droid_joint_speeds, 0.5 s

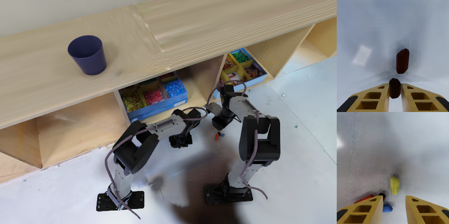R joints -3 101 65 -52 0 -42, 315 -247 46, 5 1 -100, 62 -78 2, 22. L joints -49 114 77 -54 2 -49, 229 -40 21, -4 0 -100, 1 -100 0, 10. Camera -99 31 913, 50 -3 -86, -6 -100 0

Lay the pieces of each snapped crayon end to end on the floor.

[0.00, 0.01, 0.01, -0.01, -0.01, 0.00, 0.76, 0.00, 0.00, 0.00, 0.00, 0.00, 0.00, 1.00]
